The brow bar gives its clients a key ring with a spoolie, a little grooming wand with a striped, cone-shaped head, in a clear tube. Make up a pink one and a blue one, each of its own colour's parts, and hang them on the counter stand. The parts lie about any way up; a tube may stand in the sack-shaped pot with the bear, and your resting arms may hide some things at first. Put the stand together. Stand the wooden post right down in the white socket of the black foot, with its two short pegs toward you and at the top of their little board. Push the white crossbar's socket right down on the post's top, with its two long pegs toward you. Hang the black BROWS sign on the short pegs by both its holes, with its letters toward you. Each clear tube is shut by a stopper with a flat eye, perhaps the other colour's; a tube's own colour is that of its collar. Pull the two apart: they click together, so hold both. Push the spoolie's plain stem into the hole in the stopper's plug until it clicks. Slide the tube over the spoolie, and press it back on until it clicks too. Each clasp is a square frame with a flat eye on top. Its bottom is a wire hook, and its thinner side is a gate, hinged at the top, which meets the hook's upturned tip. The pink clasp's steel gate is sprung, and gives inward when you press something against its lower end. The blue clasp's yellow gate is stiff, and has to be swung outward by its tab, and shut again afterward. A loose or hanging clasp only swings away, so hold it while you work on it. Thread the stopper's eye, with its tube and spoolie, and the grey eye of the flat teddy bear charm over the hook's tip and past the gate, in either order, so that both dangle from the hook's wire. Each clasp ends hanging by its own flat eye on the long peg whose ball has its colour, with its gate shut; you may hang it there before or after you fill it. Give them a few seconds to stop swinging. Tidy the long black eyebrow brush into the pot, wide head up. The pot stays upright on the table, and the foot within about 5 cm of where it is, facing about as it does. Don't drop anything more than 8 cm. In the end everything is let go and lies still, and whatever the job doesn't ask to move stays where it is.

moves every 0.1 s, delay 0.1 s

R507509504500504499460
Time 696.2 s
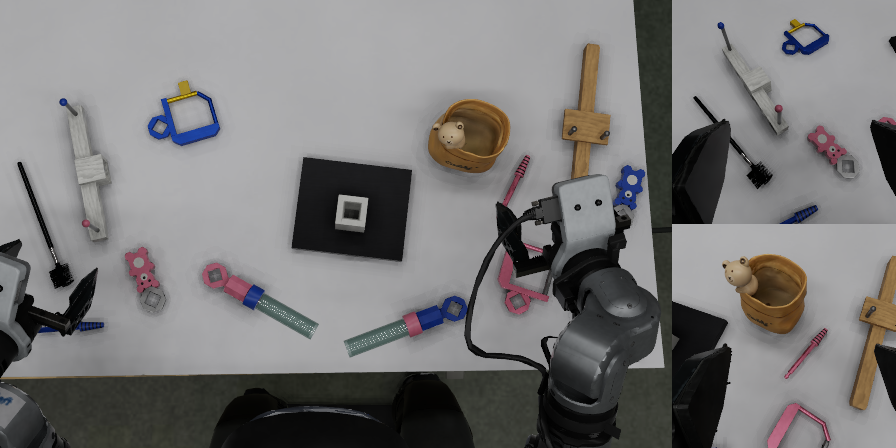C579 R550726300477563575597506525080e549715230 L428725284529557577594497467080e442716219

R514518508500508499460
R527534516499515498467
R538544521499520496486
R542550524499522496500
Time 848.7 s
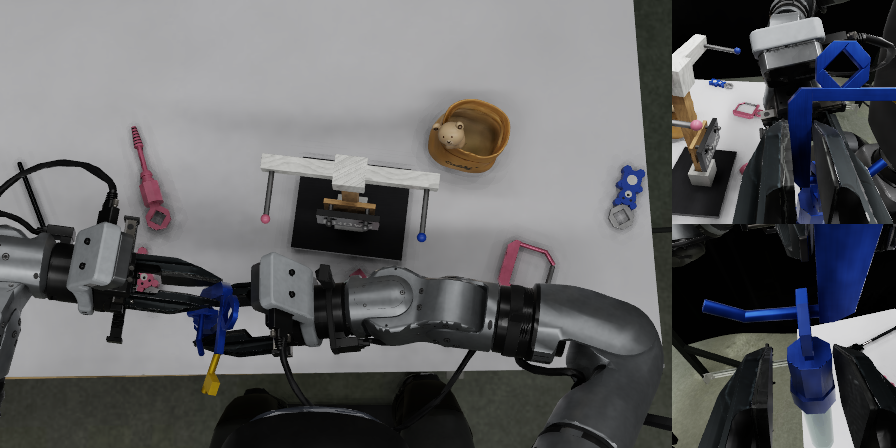C579 R467708266402517492497528596032e559692258 L473694271598516489491487401013e419689230

R527496502 Le497490499
R527494501
R527501502498506500514
R527508503497512498514
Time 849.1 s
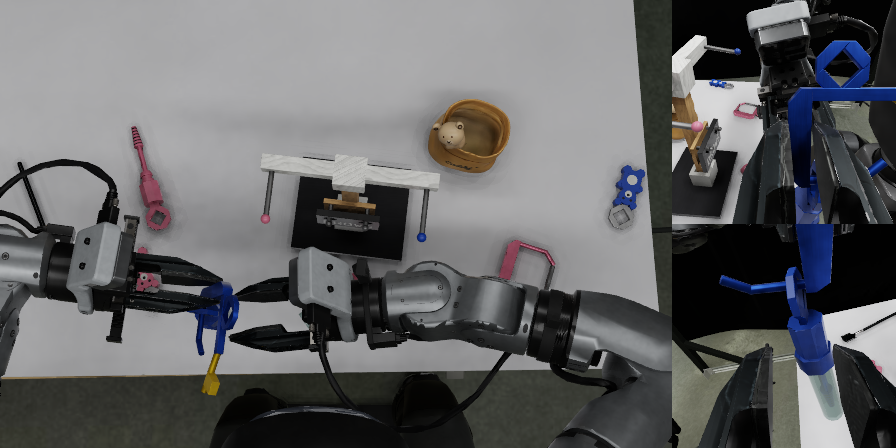C579 R476708267402518494500528596037e565689254 L473694271598516489491487401013e418688230

R538517506496521496508
R548522510496528493500
R555526511495532492500
R554524511496532493500e521488455 Le498492500
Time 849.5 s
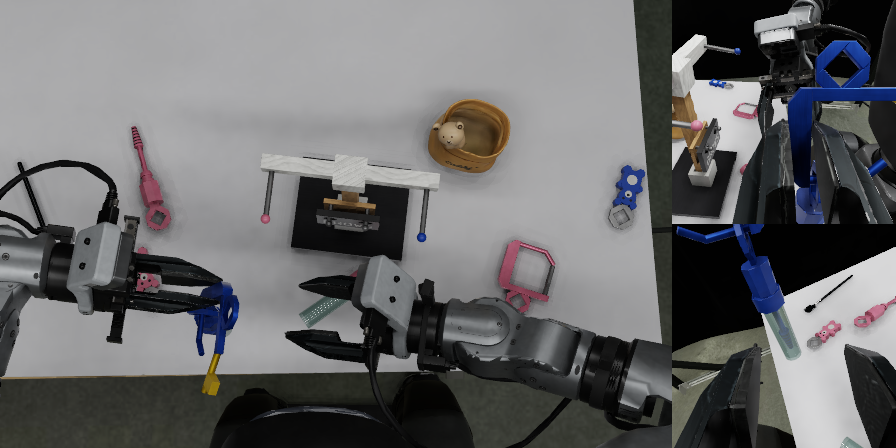C579 R492716270407527524532533589045e574685242 L473694271598515489491487401013e418687230

R556525511496533493500e515489459 Le498491500
R557525513496533492500
R558524514497533492500
R560528512495533491500
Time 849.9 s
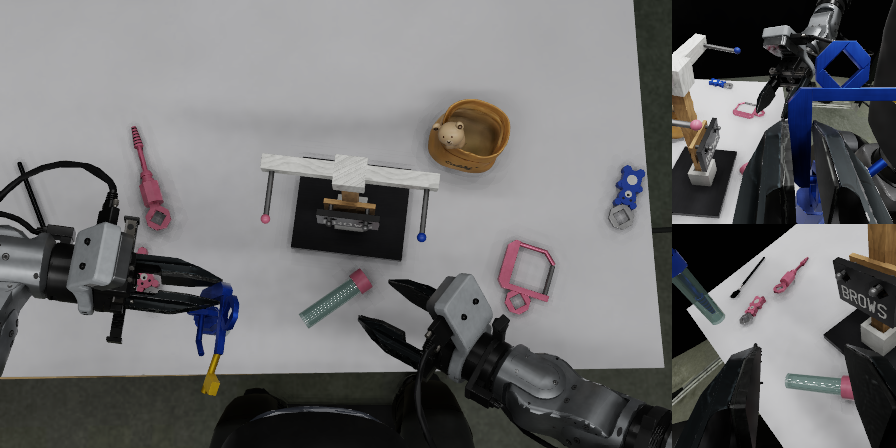C579 R512725274426537556567534566045e579681230 L473694271598516489491487401013e418686230

R562530512494532490500
R563530513492531489500
R564531514490530489500
R565531514488529489500
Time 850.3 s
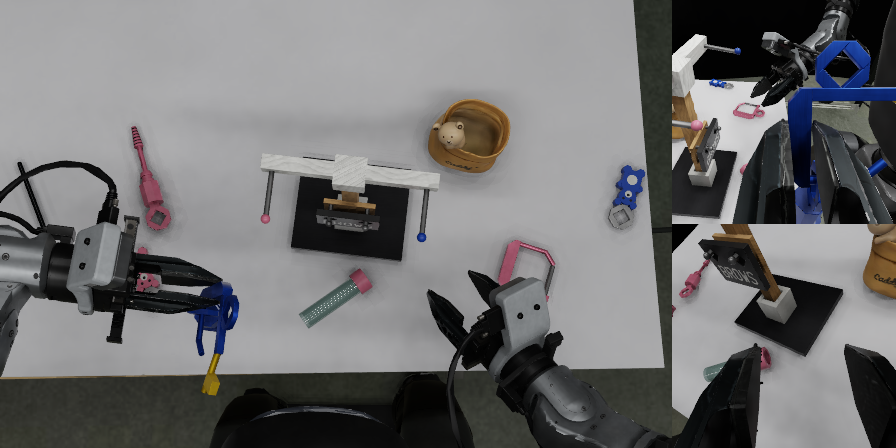C579 R532734279455548576589529535045e580680226 L473694271598516489491487401013e418685230

R566531515486527489500 Le498493500
R567530516485526489500e500499501 Le498492500
R567529517484525488500e500501504
R567528518484524488500
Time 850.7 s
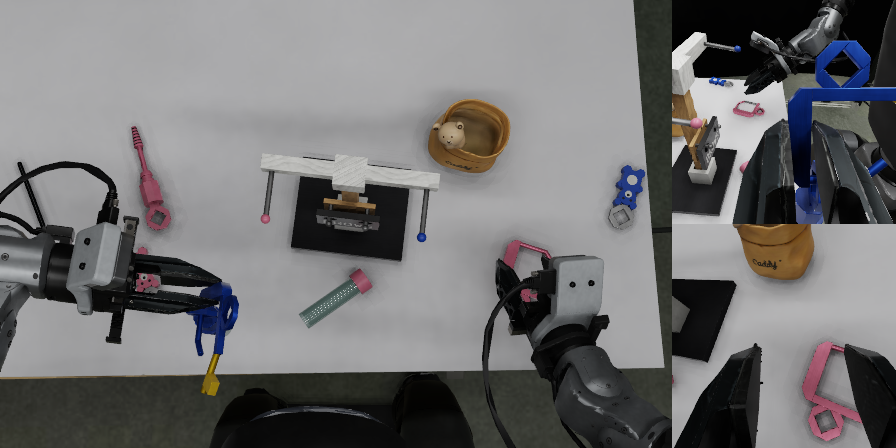C579 R553742287486562577598521502045e579680227 L473694271598516489491486401013e417684230

R566528517483524488500
R568528516483524489500
R559525510485521490500
R550521505487517492500
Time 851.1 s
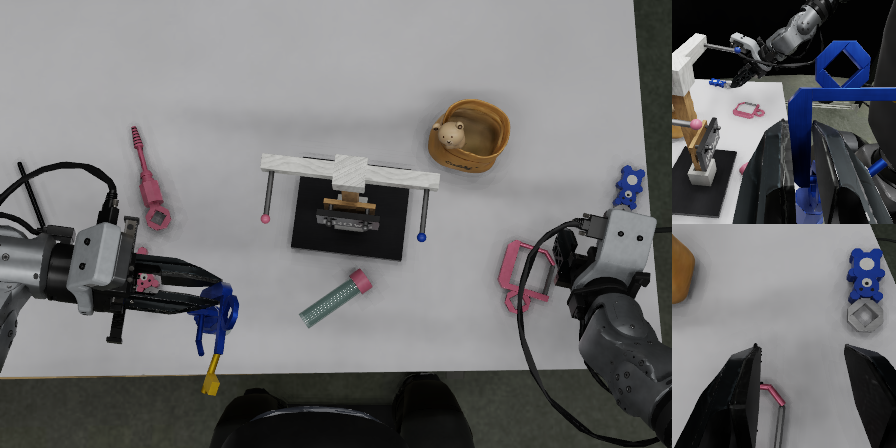C579 R572749295511573567596508474045e578683232 L473694271598516489491486401013e417684230

R532513499491510494500
R520507495495505496500e499506498
R512504494497502497500e500504494
R510501497499501497500
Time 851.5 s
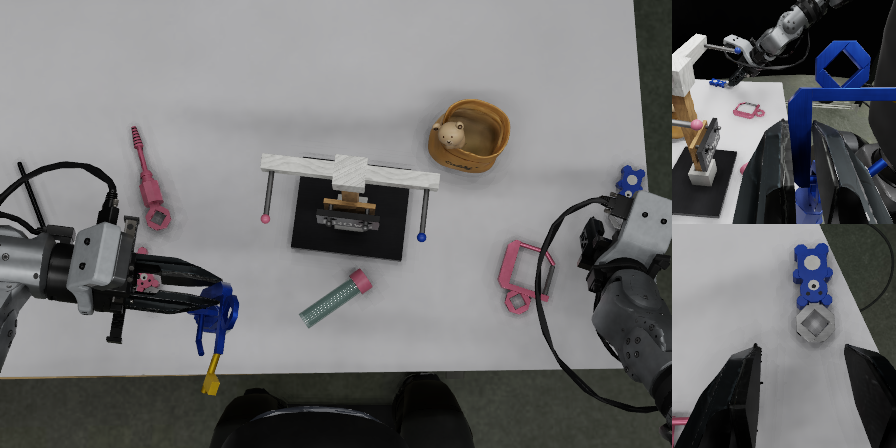C579 R577753295518578561594505467045e577685234 L473694271598516489491487401013e417684230

R510500498499501497500
R509501496499501497500
R508501496
R505501497
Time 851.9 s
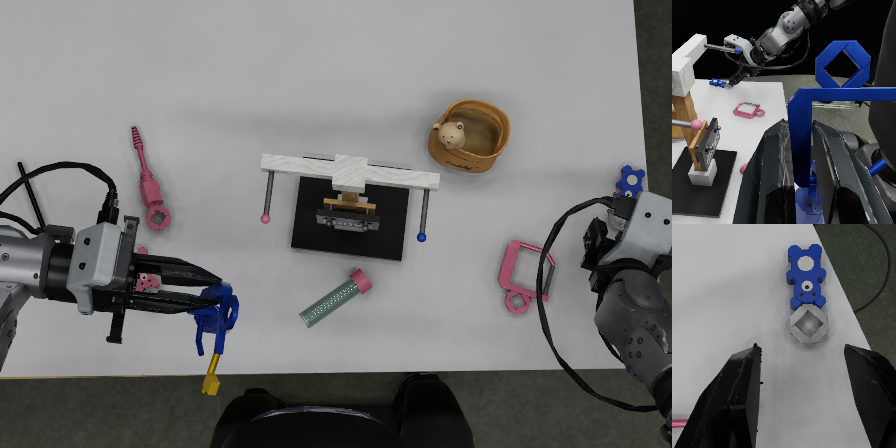C579 R579753295519577560594503466045e577686233 L473694271598516489491487401013e417684230

R504500499
R502500500
R501500500
hold
